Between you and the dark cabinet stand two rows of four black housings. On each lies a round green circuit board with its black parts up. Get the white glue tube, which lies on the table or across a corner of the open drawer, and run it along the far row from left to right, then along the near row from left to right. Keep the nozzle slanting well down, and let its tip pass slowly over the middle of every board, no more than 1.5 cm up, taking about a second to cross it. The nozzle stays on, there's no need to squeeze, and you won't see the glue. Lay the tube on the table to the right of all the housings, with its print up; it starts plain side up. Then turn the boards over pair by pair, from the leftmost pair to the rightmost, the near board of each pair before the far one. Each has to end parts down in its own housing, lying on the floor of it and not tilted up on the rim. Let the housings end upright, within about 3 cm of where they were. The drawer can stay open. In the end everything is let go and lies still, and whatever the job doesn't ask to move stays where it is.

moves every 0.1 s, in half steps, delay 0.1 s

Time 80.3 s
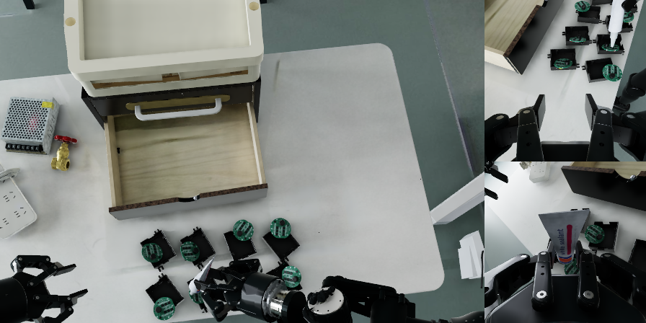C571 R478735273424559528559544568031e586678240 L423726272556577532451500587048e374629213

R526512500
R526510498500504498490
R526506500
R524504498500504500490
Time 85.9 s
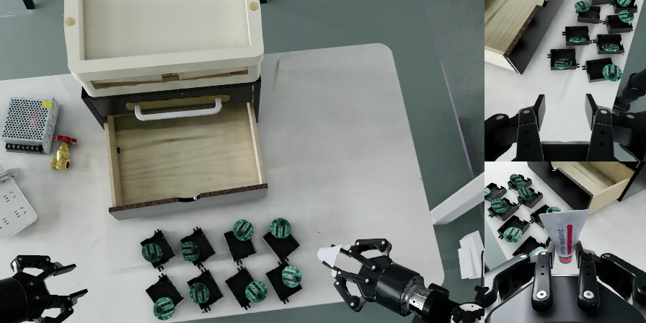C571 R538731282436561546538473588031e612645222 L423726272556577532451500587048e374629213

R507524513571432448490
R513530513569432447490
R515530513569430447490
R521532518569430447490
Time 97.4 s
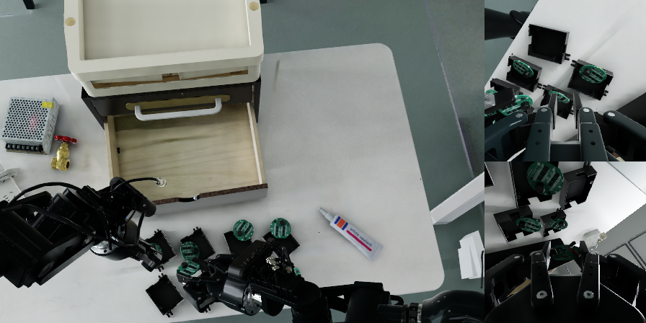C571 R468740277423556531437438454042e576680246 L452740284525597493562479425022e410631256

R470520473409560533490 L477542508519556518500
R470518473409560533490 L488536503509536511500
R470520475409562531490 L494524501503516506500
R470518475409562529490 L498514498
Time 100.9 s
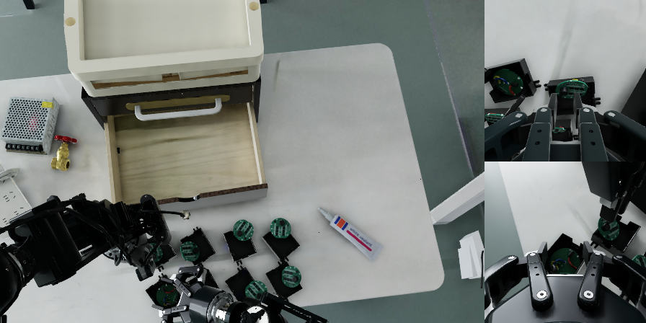C571 R454756268424560524531501595052e558697226 L450753286514599497539492408022e419638259

R508478499e524490520 L512532501
R522460504 L508520499
R532448503 L504510498
R546440504514490497500
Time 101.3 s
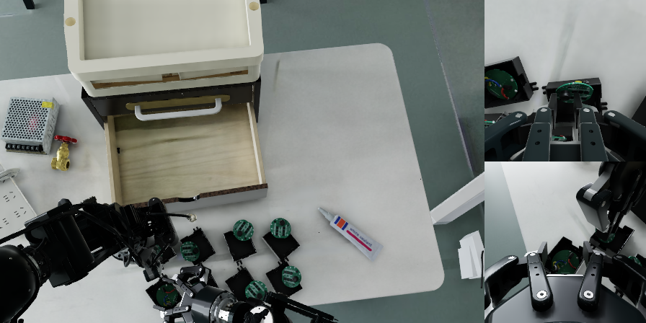C571 R457748267424560524531502595052e564694229 L452757287514599497539492408022e421642259

R558442505525482492500e573464538
R559458511546464482507e573446564 L500500498500502500485
R557470517564450475507 L500500498500502500485
R554478521579440470508 L498500500500500500490e490506497
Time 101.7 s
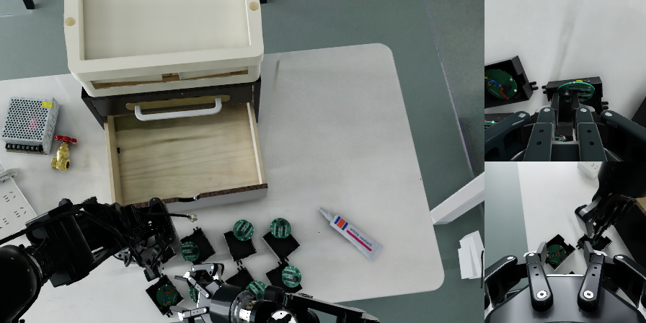C571 R467738268424561524506470595057e575686238 L452757287514599497539492408011e421643259

R555480519585434467500 Le488506497
R552480520585432467500 L498496500
R552478520585430467500 L498494500
R552478520585430467500 L502480500
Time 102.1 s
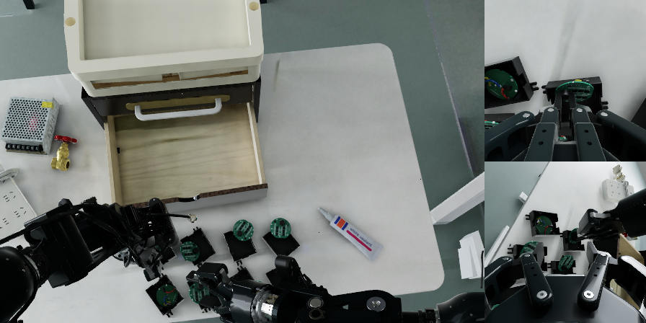C571 R476735269426563524454427551061e583670250 L452757286514599496539491408011e419642259

R552478520583430467500 L504468502502498498490
R549478520583430467500 L518460501505482484490
R547478520583430467500 L528460498508468475504
R534482521581428467500 L543454492505452458500
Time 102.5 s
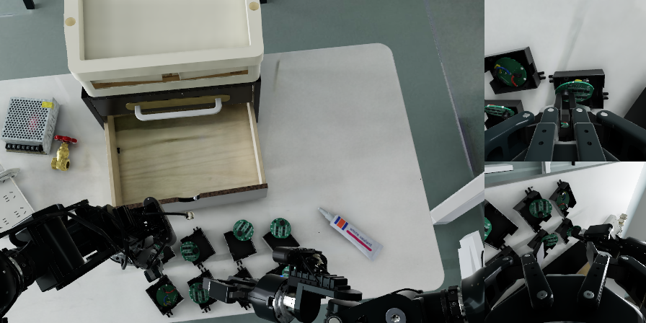C571 R486732272429565525430434473061e584654259 L455750286523597502549490413011e412639256

R522484522579428464500 L555448485505438444490
R496490526575432468500 L556444481497432436490
R474496522571434472500 L560440477492434429504
R460504519552450478500 L554446482490442433500
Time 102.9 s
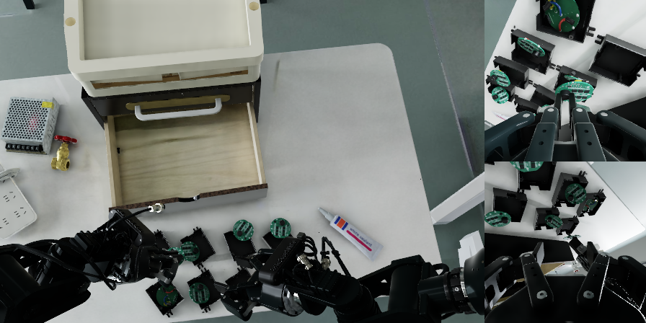C571 R488731276432568527448481416061e579644264 L469739283559578520572461443011e396642247

R453508514535464485500 L548454482485452439490
R459508507519480492500 L533466487488470455490
R470506502506492497500 L523478490493482469504
R484502501 L512486499497492484500
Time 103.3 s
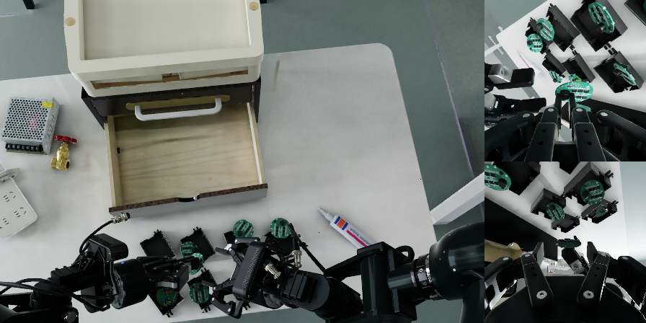C571 R480732278432569527462498408061e570643268 L476732280575558532566433466011e389649239

R492500501 L504492500500498494490
L502494504
L502494504502502500504
L502494504
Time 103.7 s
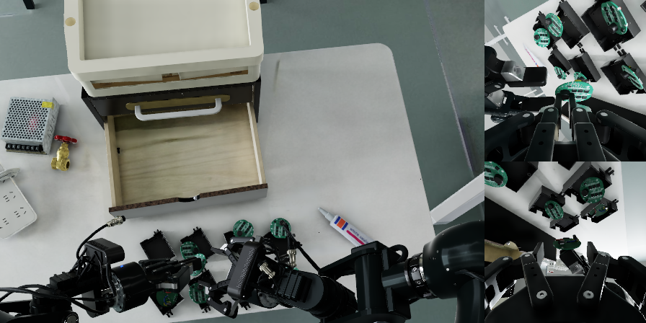C571 R480732278432569527462499408061e569643268 L476732279576556532565431467011e388651238

L501494506502502500490
L500496504
L500498502502500500504
hold
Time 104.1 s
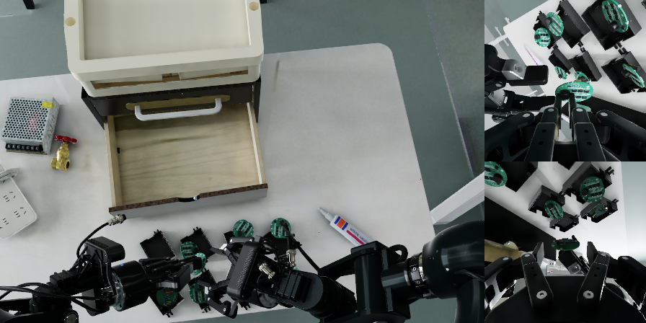C571 R480732278432569527462499407061e569643268 L476731280576556532564432466011e388651238

L500500498500500500490
L500500498
L500500498500500500504
hold
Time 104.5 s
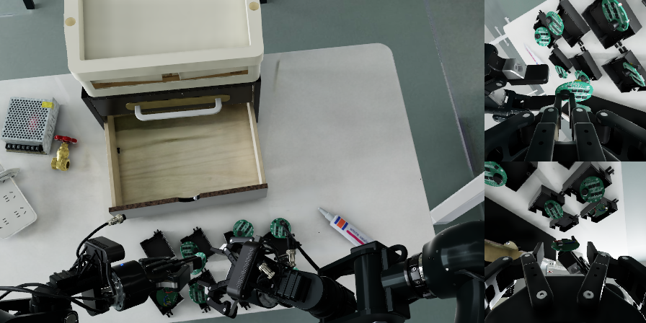C571 R479732278432569527462499407061e569643268 L477731280577556532564432466011e388651238

L500500500500500500490
hold
L500500500500500500504
R496506502
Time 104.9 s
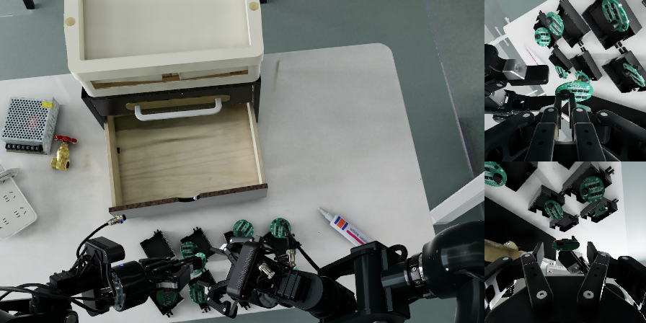C571 R479732278432569527462499407061e568644268 L477731280577556532564432466011e388651238

R490512503 L500500500500500500490
R480522504498502502500
R471530506 L500500500500500500504
R478526502498502502500
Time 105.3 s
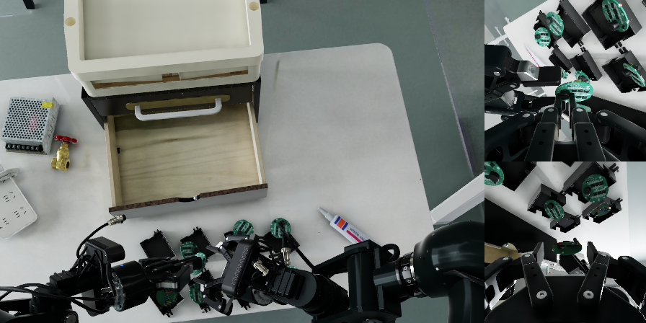C571 R476736280432568527461498408061e566646269 L477731280577556532564432466011e388651238

R484516499 L500500500500500500490
R494508500
L500500500500500500504
R500502498500500502472
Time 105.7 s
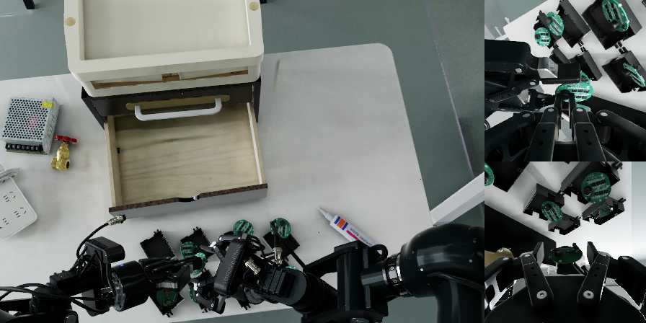C571 R474738280432568527461498408061e563649269 L477731280577556532564432466011e388651238

R500502498500500502472 L500500500500500500490
R500502498500500500482
R502502500500500500491 L500500500500500500504
R502502500500500500491 L500500500500500500514
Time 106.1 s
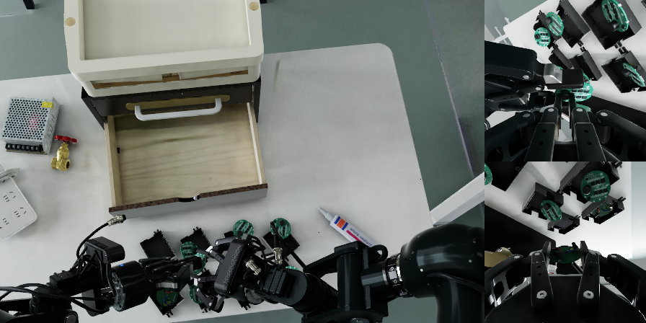C571 R474737280431567527461497408043e564649269 L477731280576556532564432466011e388651238

R502502500500500500491 L500500500500500500507
hold
hold
hold
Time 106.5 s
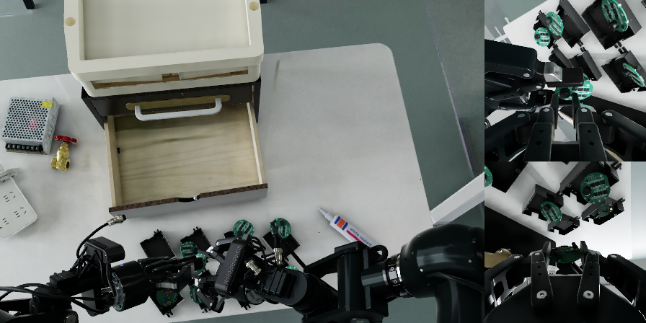C571 R474738280431568527461497408043e564649269 L476731280576556532564432466018e388650238

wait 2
L488488499
L476478500
L458462501498498500500
L448452500
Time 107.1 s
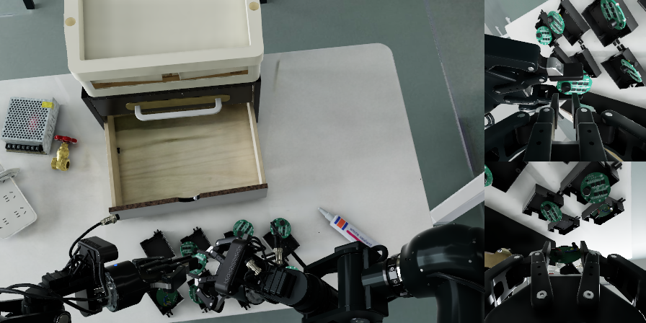C571 R474738280431567527461497408043e564649269 L472727279577556532564431466018e385647236

R500500498490510503490 L458464503482484495500
R498498498481518508490 L474480502469472489500
R498498496462538519490 L492494495448456480536
R498500496448554528490 L499502494432444472536
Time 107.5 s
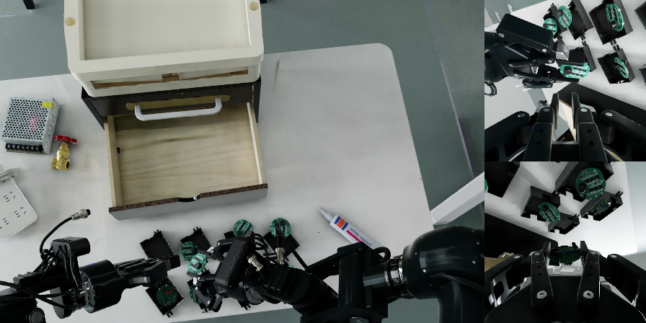C571 R473737280431566528448481416043e567653267 L467722280575557534561421497029e381642231

R501502492435564535490 L503506488424438468525
R501504492425570538490 L503506490420432467507
R500504494420572540490 L503506488419430465500
R500502494420572542490 L503504490421430463500
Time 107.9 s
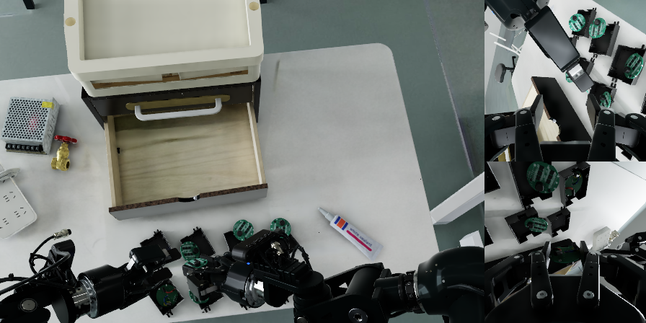C571 R472736280427562530432433471043e574663260 L467723278571559537524429566053e380644228

R502502494420570542490 L503504488423430463500
R500502494418568541490 L503504490423430463500
R500502494418566543490 L505504490425428462500
R500502494418564543490 L505504490427426462500
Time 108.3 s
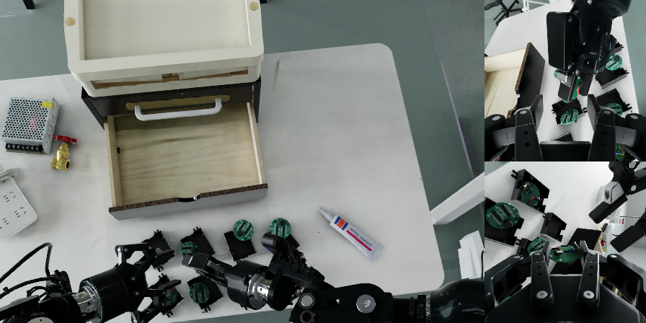C571 R472735280424556533461420546043e579675249 L467724277567562540465479591053e379647226

R500504494429552536490 L505506488427428460500
R496500496441542531490 L505504490429428460500
R496500496462528521490 L508508497443440467500
R497500494479516512490 L516512499454452472500
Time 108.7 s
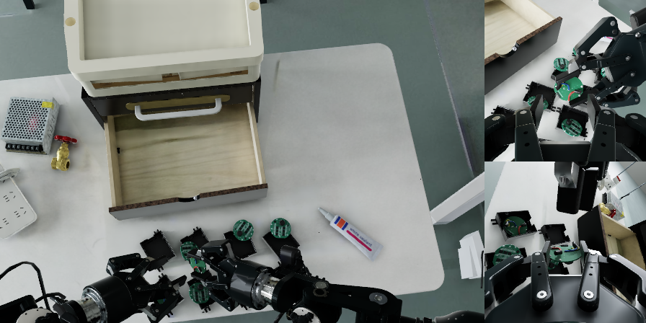C571 R473736280423554534497443582043e581682240 L467725276564565542427534559053e379652224

R496500496492506505490 L521520508471470482500
R494498498 L525524514487484491500e519542508
R494496498 L521518512494492496500e515532507
R496496498 L516510505
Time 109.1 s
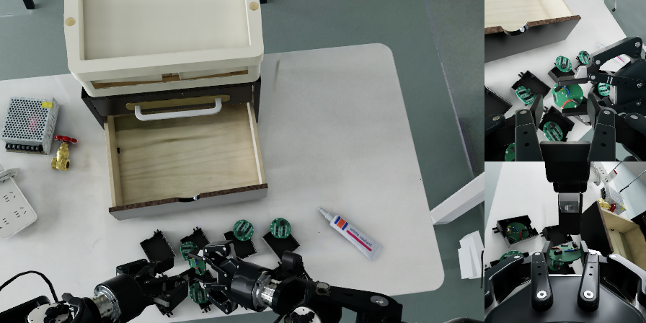C571 R473736280423553534500446584043e581684238 L471729278563565542422547542053e381657224

R496496498 L506504502
R496498500
R496498500
hold
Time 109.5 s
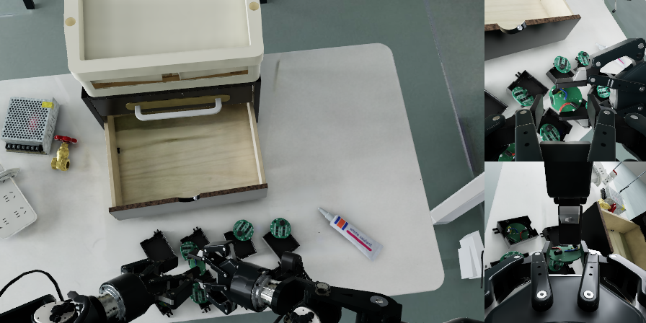C571 R472736280422553534500446584043e581684238 L472730278563565542423548541053e383659225

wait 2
L504506502
L509510507
L517518511498502502500
L523524514
L521516512
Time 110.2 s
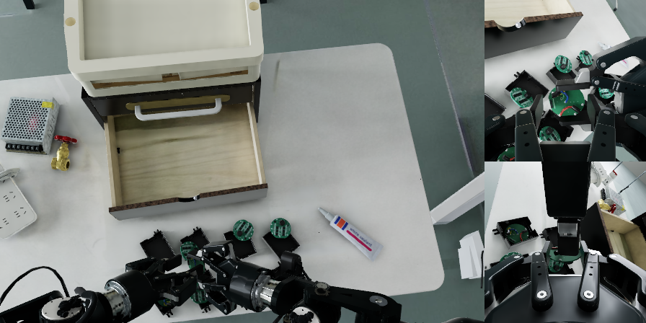C571 R472735280422553534500446584043e581684238 L475733280563566542422548541053e385661227

L513510507498502500500
L506504504
hold
L502498500500500500481
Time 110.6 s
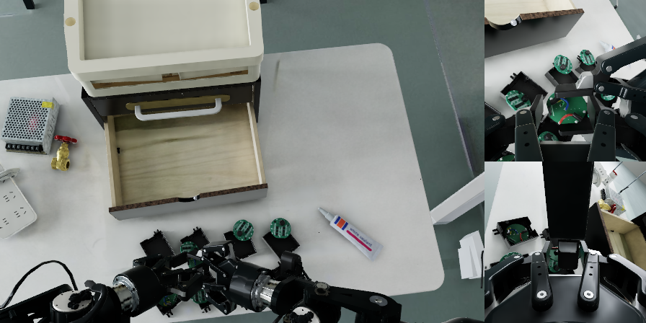C571 R472735280422553534500446584043e581684238 L476735281563567541422548541053e387663229

L502498500500500500481
L502498500500502500487
L500500502502500500492
L500500500502500500492
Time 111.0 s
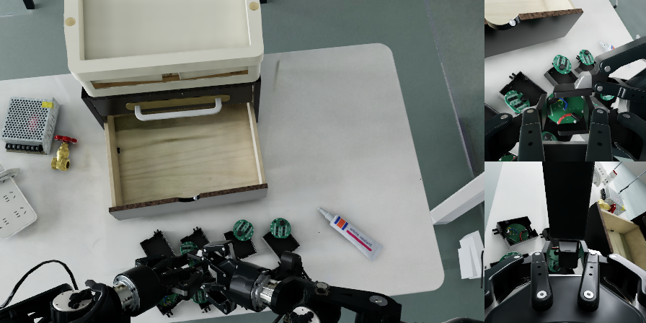C571 R472735280423553534500446584043e581684238 L476734281563566540423548541043e387663229

L500500500500500500492
hold
hold
R500500498500500500520
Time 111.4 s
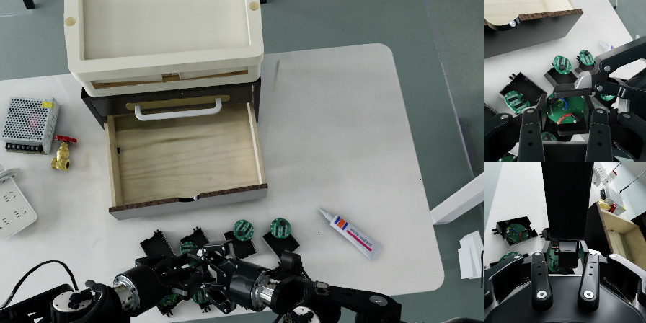C571 R472735280423553534500446584043e581684238 L476735281563566541423548541043e387663229

R500500498500500500520
R500500500500500500515
hold
hold
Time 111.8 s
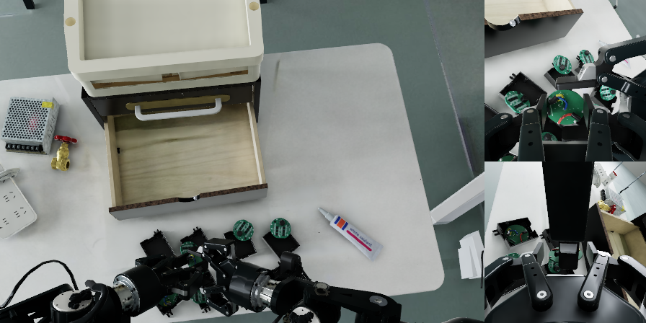C571 R472735280422553534500446584061e581683238 L476735281563566540423548541043e387663229

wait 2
R514492495
R527484490
R546474484
R560468481
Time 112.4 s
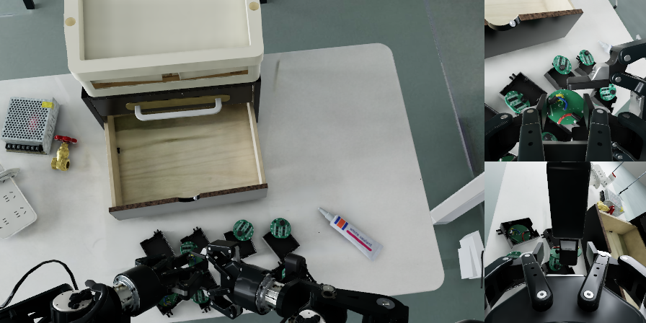C571 R476732278422553534500446584061e586681237 L476735281563566540423548541043e387662229

R569474486 L488508505505512508490
R573484492 L475516510510524519490
R581490497 L450530524519544534490
R586490499 L435538531525562542490
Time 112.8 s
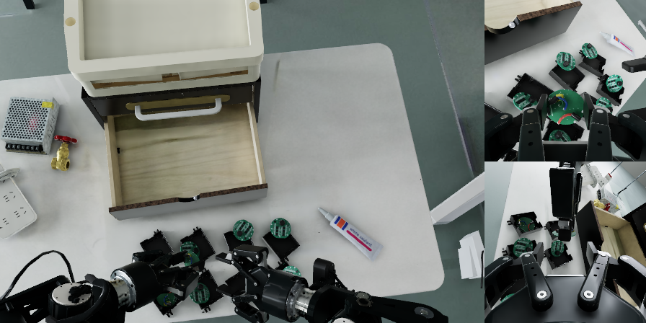C571 R489727275421552533500446584061e596674232 L472738282562571533427535559043e388659233

R568496502 L418546539526574546490
R544500502 L418548539524580546490
R518498501 L433544535519566536490
R508498503 L452536526514550523490
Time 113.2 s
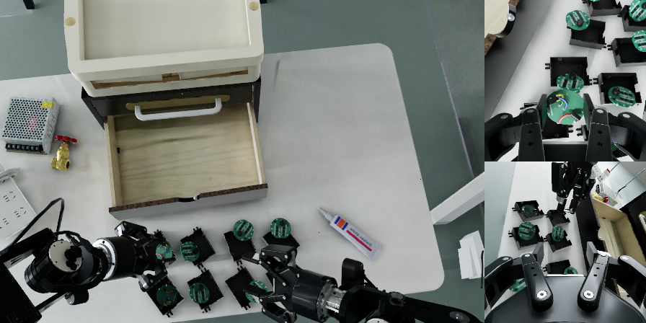C571 R498726275422553534500446584061e602668229 L457747289551584517463504593043e392653241

R502498500 L475532512507528511490
L490530505502512504490
L498528498
L498528496
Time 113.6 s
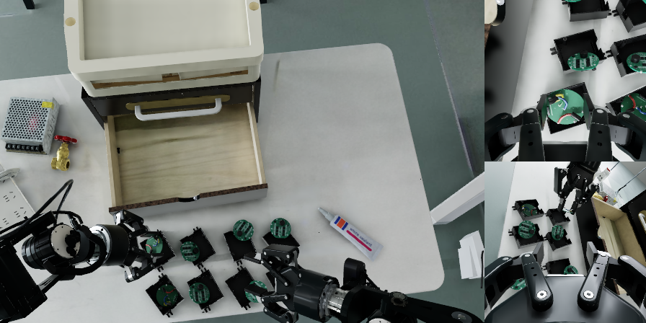C571 R498726275422553534500446584061e603667229 L454753291549586513476499597043e396653245

L500520496
L500514496
L500508496
L499504494e504494504
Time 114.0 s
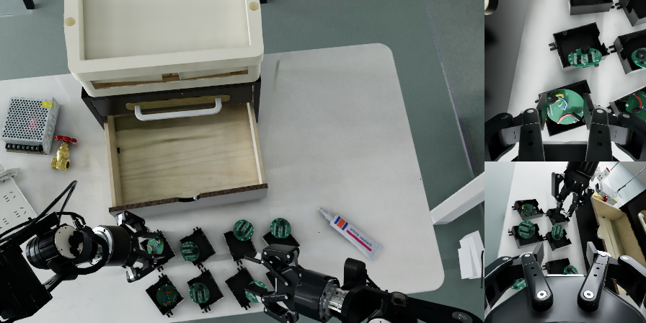C571 R498726275422553534500446584061e603667229 L454755291549586513476499597043e398655245

L498502496e502492504
hold
hold
hold
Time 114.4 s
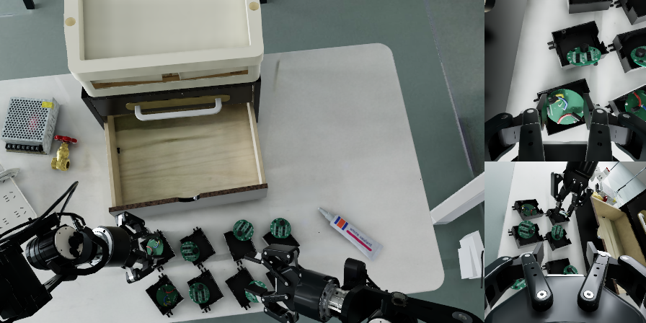C571 R498726275422553534500446584061e603667229 L454755291549586513476499597043e398655246

hold
hold
hold
hold
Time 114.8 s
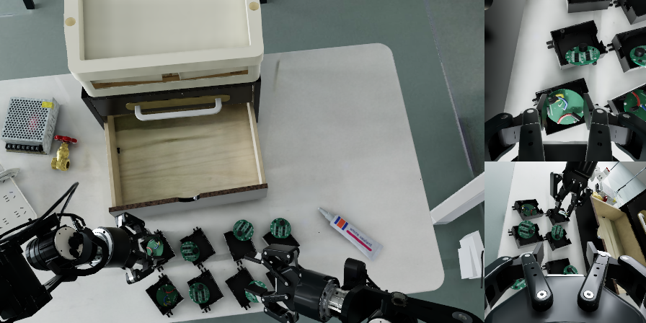C571 R498726275422553534500446584061e603667229 L454756291549586512476500597043e398655246

hold
L502500498
hold
L502502496
L500502496
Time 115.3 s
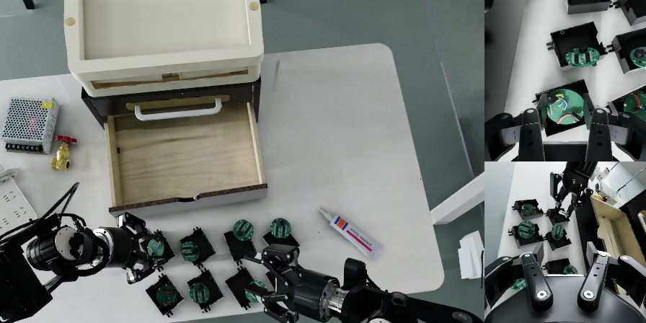C571 R498726275422553534500446584061e603667229 L454755291549586513476499597043e398655246

L500502496
L498502496
L498502498500498502514
L498502498500498502511
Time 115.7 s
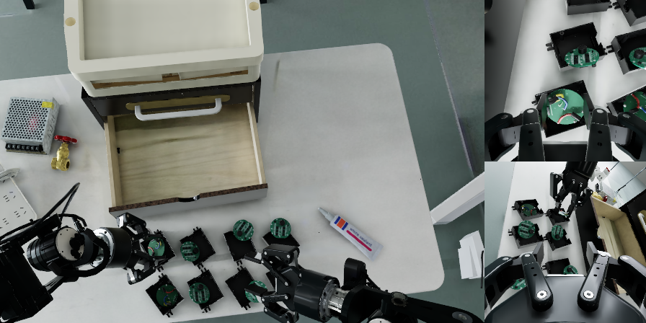C571 R498726275422553534500446584061e603667229 L454756290548587513476499597045e398655246

L500500498500500500508
hold
hold
hold
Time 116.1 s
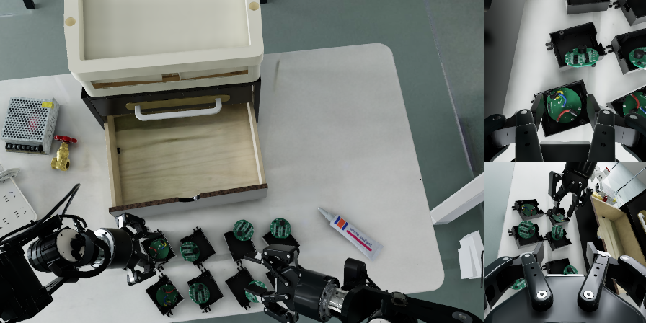C571 R498726275422553534500446584061e603667229 L454756290548587513476499597052e397654246

hold
L498500500
L496488498
L496478498
L507468493500494504500e490466503
L518464481500488506500e490464501
L546470454497480512489
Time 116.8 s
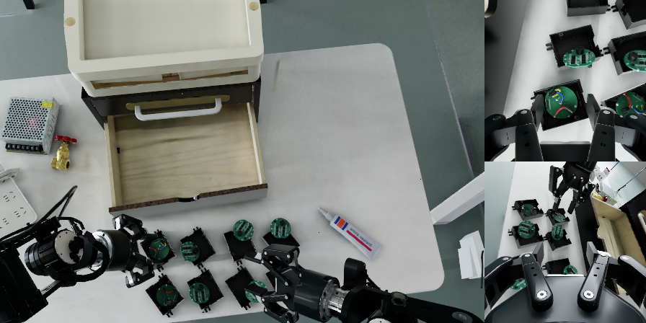C571 R498726275422553534500446584061e603667229 L455751288545588514471499596052e396651246

L563476437497468518489
L585478421499466518483
L589482415499466518489
L576494428499474514484e562548525
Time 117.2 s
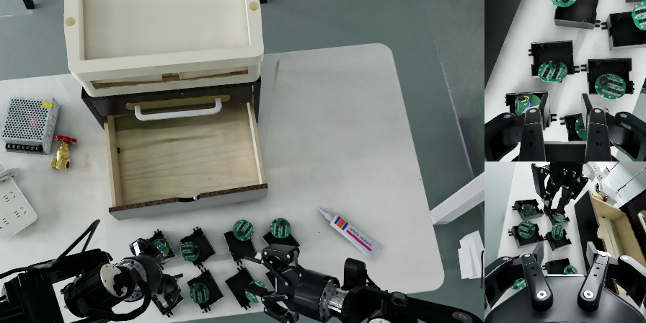C571 R498726275422553534500446584061e603667229 L466747276527593523447494585034e400653247

L563502443499480510489e580506547
L537506469500494506494
L512506497
L502504502
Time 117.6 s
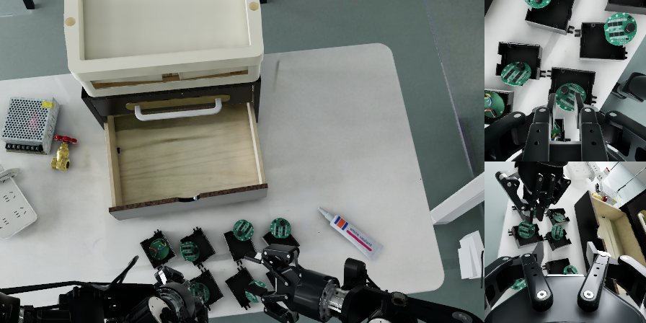C571 R498726275422553534500446584061e603667229 L474748268520595525441492580024e409656252

Le509486511
Le509484511
L504498504
L504498502
